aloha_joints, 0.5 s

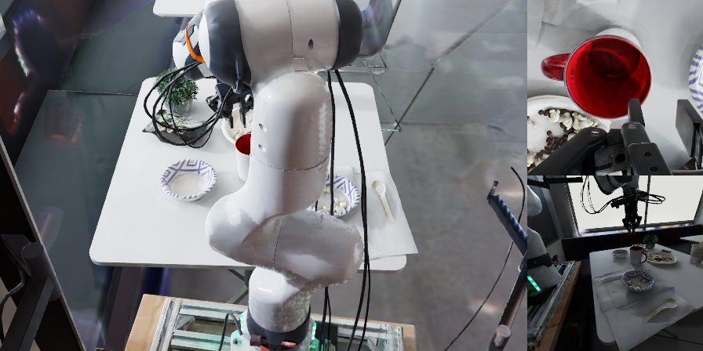R joints -10 2 30 -133 -7 135 -5, 490 158 203, 4 -6 -100, -50 86 -7, 29. Camera -565 -30 1063, 71 8 -70, 13 -99 1
[-0.179, 0.039, 0.517, -2.315, -0.130, 2.362, -0.081, 0.33]

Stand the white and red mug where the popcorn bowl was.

done
